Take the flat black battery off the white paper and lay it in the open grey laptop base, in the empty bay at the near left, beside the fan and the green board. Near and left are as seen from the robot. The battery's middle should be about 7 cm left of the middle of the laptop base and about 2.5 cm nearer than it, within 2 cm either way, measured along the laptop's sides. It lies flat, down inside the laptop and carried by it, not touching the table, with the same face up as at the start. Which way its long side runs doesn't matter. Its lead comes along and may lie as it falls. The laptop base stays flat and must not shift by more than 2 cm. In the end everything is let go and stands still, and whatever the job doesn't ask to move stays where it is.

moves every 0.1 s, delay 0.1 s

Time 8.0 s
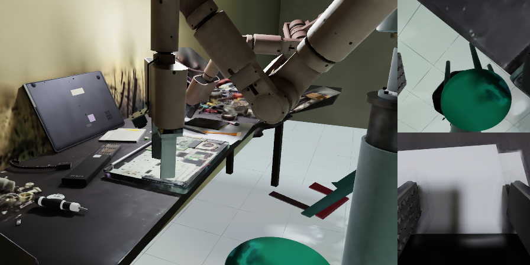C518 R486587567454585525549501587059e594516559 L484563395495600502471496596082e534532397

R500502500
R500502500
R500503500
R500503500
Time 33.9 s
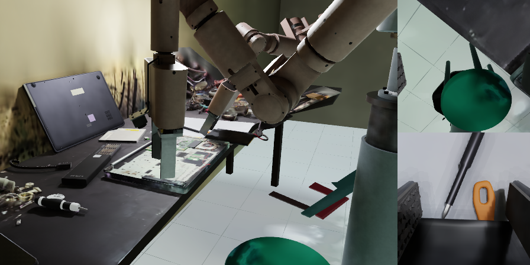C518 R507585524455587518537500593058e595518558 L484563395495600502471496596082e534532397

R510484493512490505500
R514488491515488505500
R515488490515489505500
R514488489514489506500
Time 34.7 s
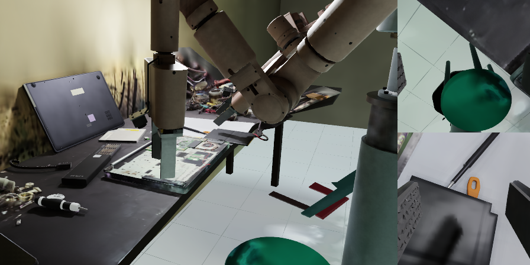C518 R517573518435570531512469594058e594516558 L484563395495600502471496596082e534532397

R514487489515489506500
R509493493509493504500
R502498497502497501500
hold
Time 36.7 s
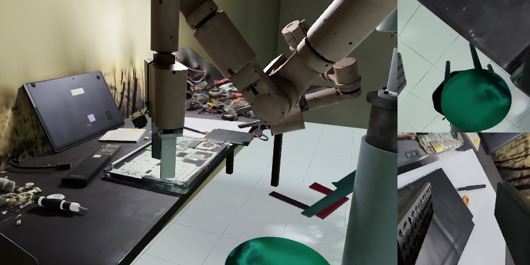C518 R533571506408530526489419557042e595522548 L484563395495600502471496596082e534532397

R511503489512492504500
R511503490511491505500e511515500
R511503490511491505500e514517504
R512506492511492504500
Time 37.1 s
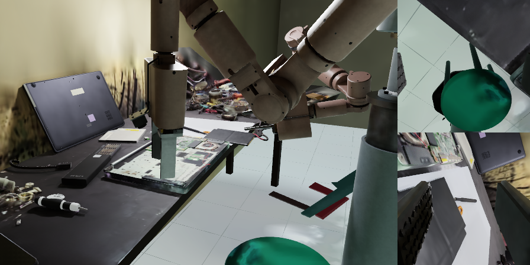C518 R537572501404520518489409541042e597526546 L484563395495600502471496596082e534532397

R512506491512492504500
R511508492512492504500
R510509492511491504500e514514507
R508511494511492503500e517516511
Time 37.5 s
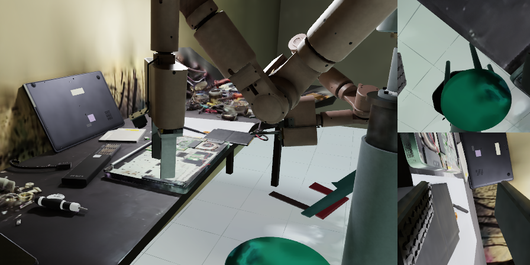C518 R541574498401511509492403524042e600530546 L484563395495600502471496596082e534532397

R508514498509494503500
R505514498508495503500
R503515498507495502500
R502515499506496502500e514511508
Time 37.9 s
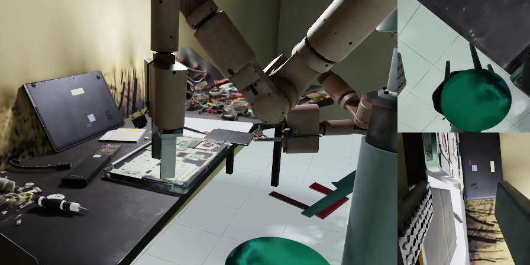C518 R543579497400505501495401510042e605535549 L484563395495600502471496596082e534532397

R502514500505496502500e516512510
R502510503
R499508502502499500500
R497509502503498501500
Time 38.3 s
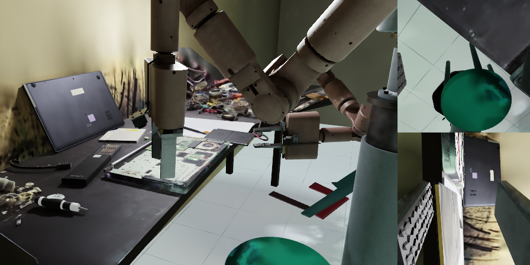C518 R544584496400503496496400504042e609538551 L484563395495600502471496596082e534532397

R497509502503498501500e509505506
R496506503e509505507
R495505505
R494503504501500500500
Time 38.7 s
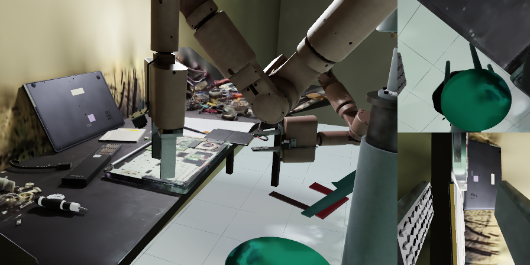C518 R543587497400503494497400501042e611539553 L484563395495600502471496596082e534532397

R495502503
R495502503
R495501503
R495500502501499500500e505501506
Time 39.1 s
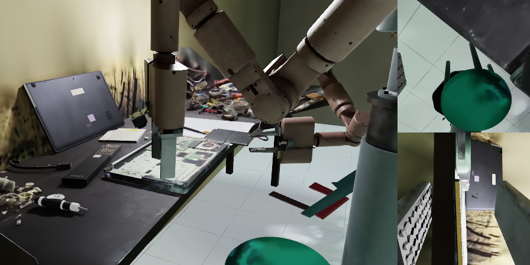C518 R541588498400503494497400500042e611539553 L484563395495600502471496596082e534532397

R496500502e506502507
R496501504
R497501503
R498500502
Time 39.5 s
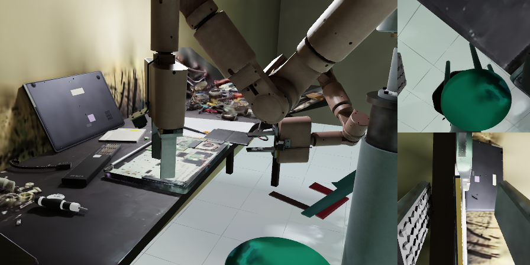C518 R539588499400503493497400499042e612539555 L484563395495600502471496596082e534532397

R498500502
R497500501
R497500501
R497500501e505503502
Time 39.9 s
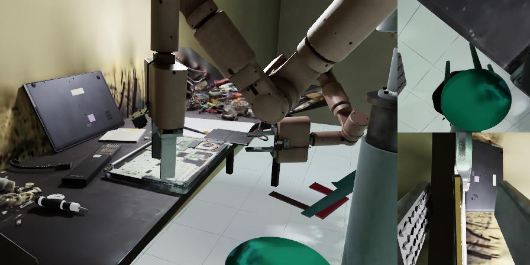C518 R538588499400503493497400499042e612539556 L484563395495600502471496596082e534532397

R498500502e505503503
R498501503
R498501502
R498500501
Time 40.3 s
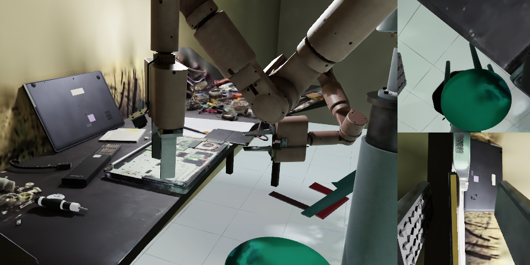C518 R537587500400502493498400499042e613539557 L484563395495600502471496596082e534532397

R498500501
R498500501
R498500501
R498500501
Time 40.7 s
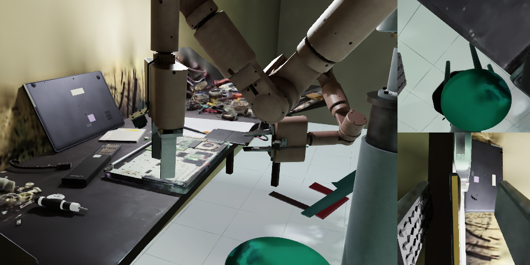C518 R536588499400502493498400499042e613539557 L484563395495600502471496596082e534532397

hold
hold
hold
hold
R500500501500500500460
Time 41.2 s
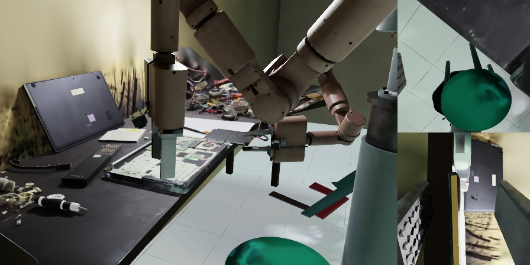C518 R536588500400502493498400499042e612539557 L484563395495600502471496596082e534532397

R500500501500500500460
R500500500500500500483
hold
hold
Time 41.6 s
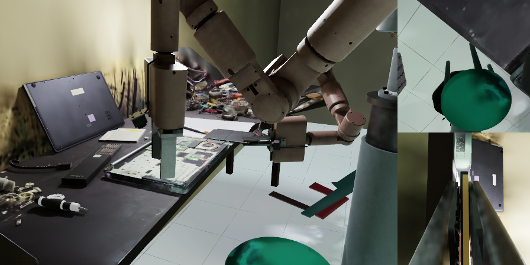C518 R536588500400503493497400499005e612538557 L484563395495600502471496596082e534532397

hold
R500493500
R499485500
R492477489499499500496
R484472479499498499496
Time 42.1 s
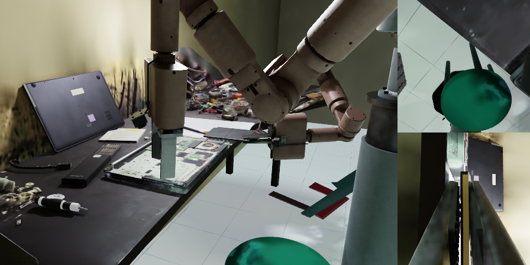C518 R536585500400504493496400500005e610536558 L484563395495600502471496596082e534532397

R479470472499497498496
R477469469499496498496
R476469468498496498496e484484495
R476469468498496498496e486485495
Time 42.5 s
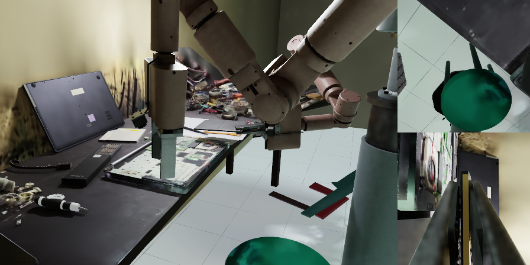C518 R528574489401507489493400500005e603530556 L484563395495600502471496596082e534532397

R486482482499498498496
R496493494
hold
hold
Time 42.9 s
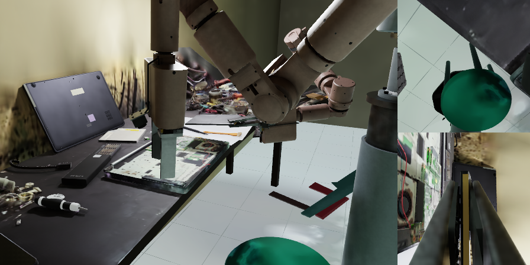C518 R523567482401509486491400502005e600527555 L484563395495600502471496596082e534532397

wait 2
R498499496e501501499
R492498486499498501496e502505494
R485498472499497500496e504509487
R479497461499497500496e505514479
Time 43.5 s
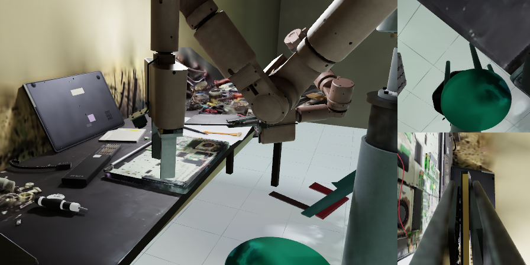C518 R521567478402508484491400501005e601528553 L484563395495600502471496596082e534532397

R474495454498496499496e508517473
R470496451498496498496e509518469
R468498454497496498496e511518465
R469501456498496497496e512517464
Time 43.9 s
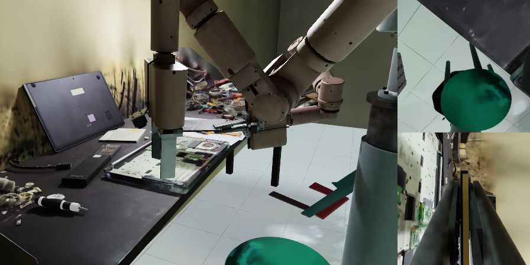C518 R510565459403510478490401502005e604534542 L484563395495600502471496596082e534532397

R471506462499496496496e513514463
R475511466498496495496e513512464
R480516471498496494496e512509467
R485518475498496494496e511507470
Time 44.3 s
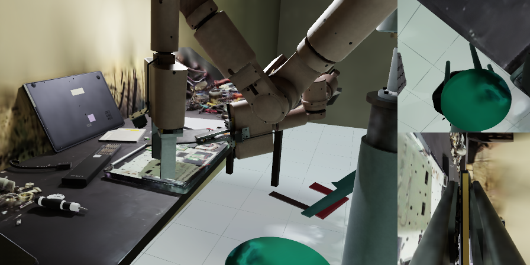C518 R499569444405515472484401502005e609540528 L484563395495600502471496596082e534532397

R490517480498496495496e509505476
R495514486498497496496e507503482
R498509492498499497496e505502489
R500503496e502501495
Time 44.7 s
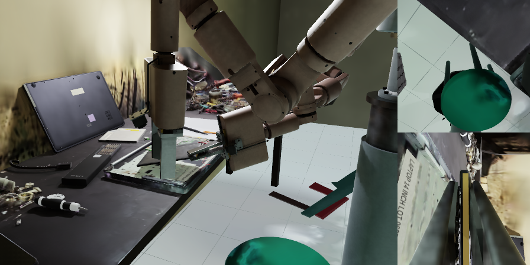C518 R495575437408520467477403503005e613542519 L484563395495600502471496596082e534532397

hold
hold
hold
hold
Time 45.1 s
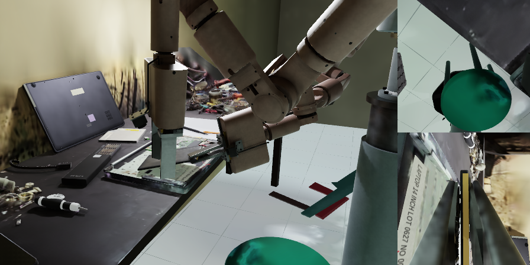C518 R496576436408521467476403504005e613542518 L484563395495600502471496596082e534532397

R499501500
R498501500
R498501500
R498501501
R498501501
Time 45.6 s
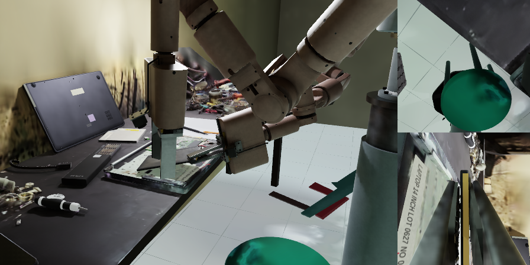C518 R495577436408521467476403504005e613542518 L484563395495600502471496596082e534532397

R498501501
R498501501501499500496
R498501500
R498502501e503502497
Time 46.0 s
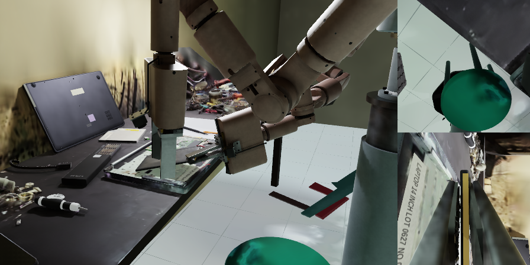C518 R494577436408521467476403503005e613541517 L484563395495600502471496596082e534532397

R498502500e504503495
R499503501
R499502501
R499502500
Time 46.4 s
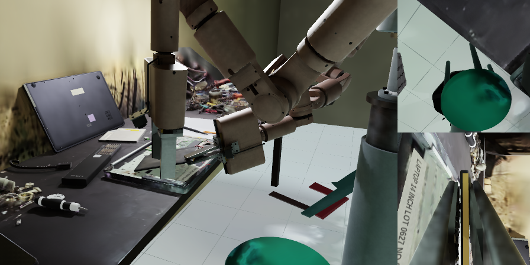C518 R493578437408521467476403503005e613542517 L484563395495600502471496596082e534532397

R499502500
R500502500
R500502500
R500503500
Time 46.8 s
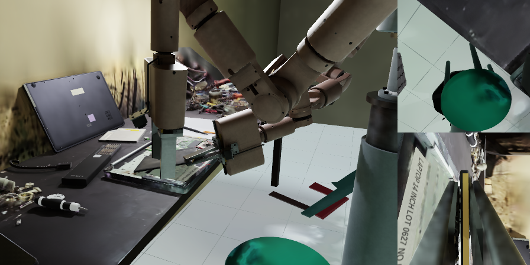C518 R493578437408521467477403503005e613542516 L484563395495600502471496596082e534532397

R500503500
hold
R500501500
R500502500
